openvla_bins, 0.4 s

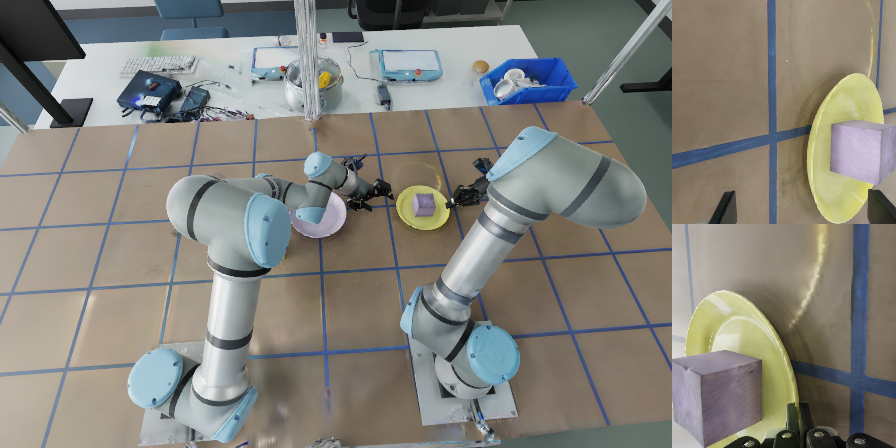R 394 -66 1203, -69 41 60, 72 30 63, 4. L 154 -69 1166, 69 32 65, 72 -40 -57, 88. Camera 1038, 0 -50 -87

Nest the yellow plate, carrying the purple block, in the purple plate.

124 128 128 128 128 128 0 128 129 129 128 128 128 255
